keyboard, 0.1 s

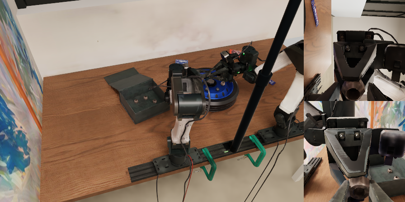R 262 682 861, -95 1 -31, -31 3 95, 20. L 245 680 853, 88 1 47, 0 -100 4, 28. Camera 912, 0 70 71, 100 0 0

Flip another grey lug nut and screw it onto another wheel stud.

R> d6 f2 w4 i1 e3 l1 x6 L> a11 f4 s1 k2 q4 z14
